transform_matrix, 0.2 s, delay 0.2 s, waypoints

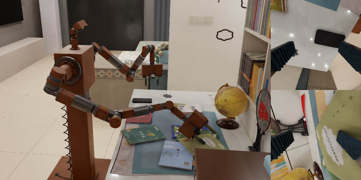R 836 -259 70, 81 -23 -54, -52 15 -84, 87. L 469 411 153, 1 0 -100, -97 -26 -1, 88. Base. Head 0 52. Camera 589 -1722 877, -11 93 -34, 99 12 0
right matrix: -0.276 -0.520 0.809 0.836 -0.961 0.152 -0.230 -0.259 -0.003 -0.841 -0.541 0.070; gripper: 0.087
left matrix: 0.259 -0.966 0.006 0.469 -0.966 -0.259 -0.001 0.411 0.003 -0.005 -1.000 0.153; gripper: 0.088
base: 0.000 0.000 0.000
head: 0.000 0.908

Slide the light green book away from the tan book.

right matrix: -0.276 -0.520 0.809 0.829 -0.961 0.152 -0.230 -0.256 -0.003 -0.841 -0.541 0.080; gripper: 0.088
left matrix: 0.261 -0.965 0.006 0.468 -0.965 -0.261 -0.002 0.412 0.004 -0.005 -1.000 0.153
head: 0.000 0.905
